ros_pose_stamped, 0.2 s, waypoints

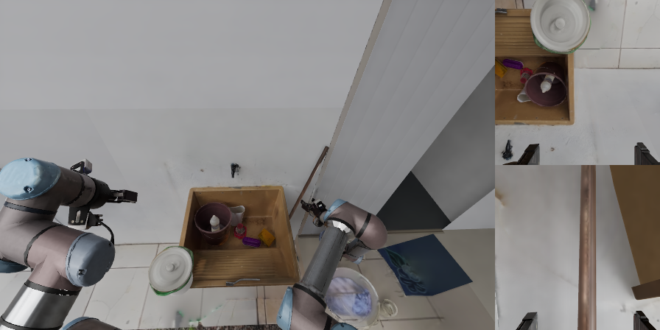R 771 -455 -5, 88 35 -31, -27 93 27, 88. L 370 362 600, 47 -1 -88, 1 100 -1, 88. Camera -41 -12 1166, 70 -4 -71, -4 -100 2
right_pose: {position: {x: 0.7708, y: -0.4548, z: -0.0049}, orientation: {x: -0.036, y: 0.810, z: 0.189, w: 0.554}}
right_gripper: {position: 0.0876}
left_pose: {position: {x: 0.3699, y: 0.3616, z: 0.6001}, orientation: {x: 0.004, y: 0.970, z: -0.006, w: 0.244}}
left_gripper: {position: 0.0876}

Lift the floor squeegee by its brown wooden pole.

right_pose: {position: {x: 0.7718, y: -0.4536, z: -0.0093}, orientation: {x: -0.035, y: 0.810, z: 0.190, w: 0.554}}
